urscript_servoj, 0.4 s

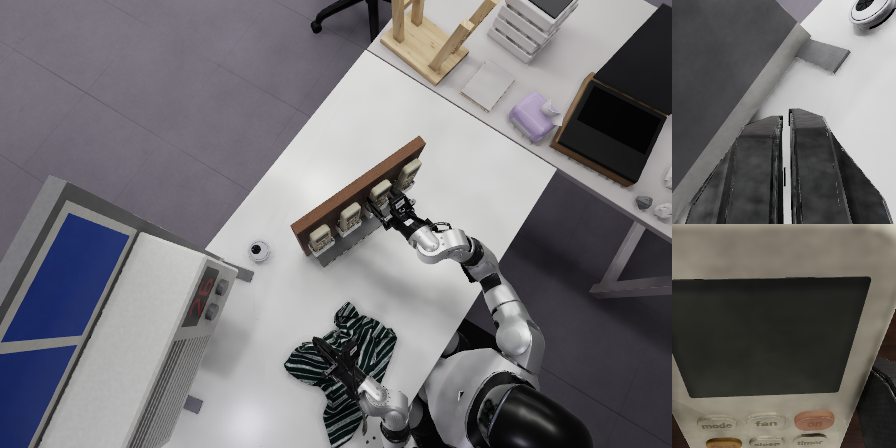R joints -42 -46 -2 -8 81 60 -65, 406 -271 250, 87 -37 -32, -38 -92 1, 46. L joints -15 12 -30 -39 48 62 -29, 354 81 173, 96 -17 -23, -28 -68 -68, 0. Camera 352 8 1089, 12 -19 -97, -85 -53 0
servoj([-0.7353, -0.7952, -0.0424, -0.1471, 1.4188, 1.0385, -1.1333]) # right
rq_move(103) # right
servoj([-0.2652, 0.2051, -0.5251, -0.6741, 0.8374, 1.0778, -0.5001]) # left
rq_move(255) # left

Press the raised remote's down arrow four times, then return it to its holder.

servoj([-0.6856, -0.7883, -0.0307, -0.1631, 1.3702, 1.0008, -1.1008]) # right
rq_move(252) # right
servoj([-0.2652, 0.2051, -0.5250, -0.6732, 0.8374, 1.0769, -0.5001]) # left
